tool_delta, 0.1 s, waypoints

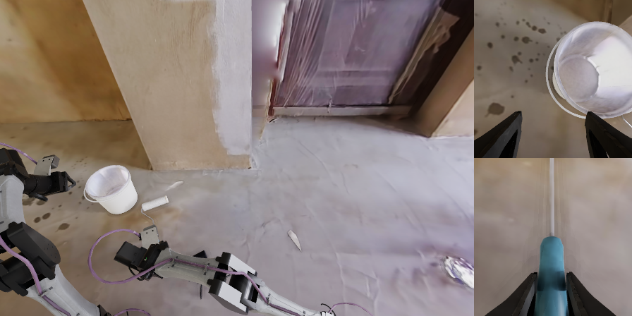R -312 839 339, -22 78 59, 92 -3 38, 24. L -629 641 490, 1 82 57, 98 -13 17, 53. Camera 878, -1 72 69, 100 2 0

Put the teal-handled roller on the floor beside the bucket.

R503497495502500502476 L493497507500496500501
